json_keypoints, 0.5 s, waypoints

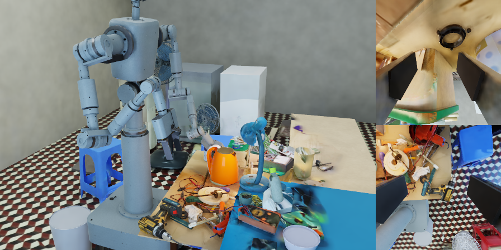R 383 -407 393, 25 2 -97, -2 -100 -3, 88. L 429 289 61, 32 55 -77, -90 44 -5, 58. Camera 913 -1675 1017, -32 88 -34, 94 34 0
{"right": {"points": [352.9, -409.4, 509.2, 384.3, -353.2, 394.5, 382.2, -460.9, 391.8]}, "left": {"points": [391.3, 222.8, 153.7, 394.0, 306.5, 59.2, 464.3, 271.9, 63.0]}}

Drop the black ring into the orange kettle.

{"right": {"points": [353.9, -411.4, 510.0, 385.4, -355.2, 395.3, 383.2, -462.9, 392.6]}, "left": {"points": [366.6, 236.4, 120.0, 376.3, 325.0, 30.9, 441.6, 283.9, 30.5]}}
